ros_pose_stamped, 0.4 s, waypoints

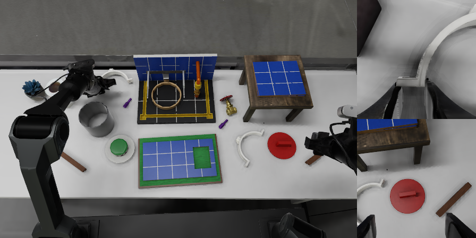R 204 -359 281, 59 -10 -80, -17 -99 0, 57. L 511 304 25, 40 10 -91, 24 -97 0, 21. Camera 3 5 849, 42 -1 -91, -2 -100 0
right_pose: {position: {x: 0.2040, y: -0.3588, z: 0.2811}, orientation: {x: 0.946, y: -0.081, z: 0.313, w: 0.028}}
right_gripper: {position: 0.0567}
left_pose: {position: {x: 0.5107, y: 0.3036, z: 0.0251}, orientation: {x: -0.971, y: -0.116, z: -0.207, w: 0.026}}
left_gripper: {position: 0.0210}

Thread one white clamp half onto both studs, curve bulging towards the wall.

right_pose: {position: {x: 0.2040, y: -0.3589, z: 0.2811}, orientation: {x: 0.946, y: -0.081, z: 0.313, w: 0.029}}
right_gripper: {position: 0.0571}
left_pose: {position: {x: 0.4661, y: 0.2766, z: 0.1066}, orientation: {x: -0.974, y: -0.043, z: -0.221, w: 0.001}}
left_gripper: {position: 0.0000}
